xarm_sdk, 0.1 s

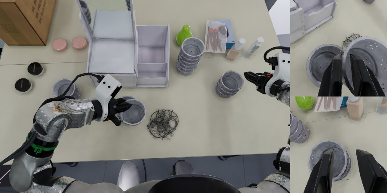R 389 -268 118, 71 28 -65, 10 -95 -29, 29. L 259 121 149, 40 -64 -65, -65 -70 29, 11. Camera 70 62 694, 37 2 -93, 5 -100 0
right.set_servo_cartesian([388.6, -267.6, 118.3, -156.0, -44.4, -11.1])
right.set_gripper_position(305)
left.set_servo_cartesian([259.1, 121.1, 148.8, 155.8, -44.3, -25.4])
left.set_gripper_position(113)

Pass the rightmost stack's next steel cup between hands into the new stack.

right.set_servo_cartesian([391.1, -264.4, 106.3, -155.9, -44.3, -11.6])
right.set_gripper_position(407)
left.set_servo_cartesian([274.9, 133.7, 144.2, 155.6, -44.4, -25.4])
left.set_gripper_position(0)
